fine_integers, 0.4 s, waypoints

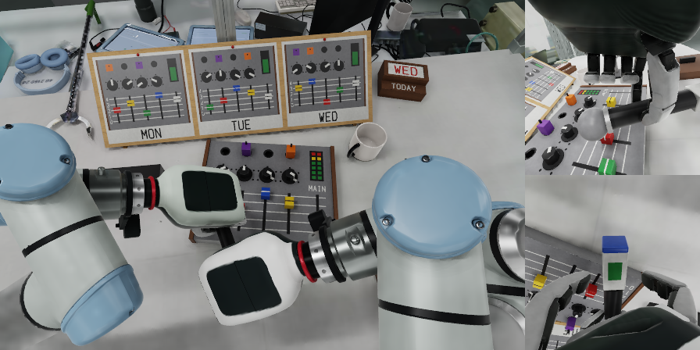R 227 27 210, 31 9 -95, -28 96 0, 55, tips 30 97 209, 31 165 208, 11 102 144, -14 105 142, -31 108 141. L 352 64 167, -2 0 -100, 26 -97 0, 29, tips -29 97 211, -32 141 212, -14 98 148, 10 103 143, 26 109 141. Camera 157 -4 779, 46 -5 -89, -12 -99 0
22664,2717,20956,-3959,27884,637,5520,2977,9727,20872,3095,16534,20846,1094,10220,14414,-1400,10462,14221,-3140,10788,14135,35213,6417,16741,31129,4130,-267,2935,-2945,9738,21143,-3167,14108,21211,-1450,9779,14789,974,10344,14332,2644,10872,14080

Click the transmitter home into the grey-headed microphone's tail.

14529,-6279,21081,-3999,31233,-6,6345,2958,9776,20853,3087,16463,20842,1094,10220,14412,-1400,10462,14218,-3140,10788,14134,35212,6424,16753,31131,4132,-264,0,-2960,9705,21160,-3162,14082,21202,-1450,9779,14787,973,10344,14328,2640,10870,14060
